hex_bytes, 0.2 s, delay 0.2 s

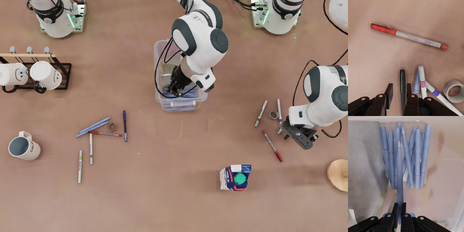R -29 947 466, -41 91 1, 4 3 -100, 8. L 462 1016 303, 1 100 2, -66 -1 75, 25. Camera 1059, -2 94 35, 100 2 0

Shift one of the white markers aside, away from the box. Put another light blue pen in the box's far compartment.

7FE7FB7FB80780580AFFF7FF800861800800800B5C
